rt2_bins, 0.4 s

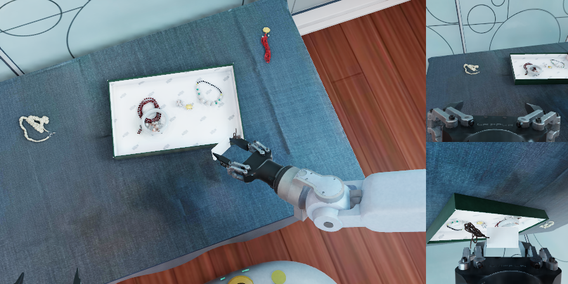R 451 -78 114, 74 49 -46, -43 87 23, 56. L 302 339 238, 79 -19 -59, -26 -97 -2, 104. Camera 182 46 1187, 26 -9 -96, -34 -94 0

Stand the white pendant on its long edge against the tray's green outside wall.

0 131 129 118 101 88 89 135 128 128 128 128 128 128 0
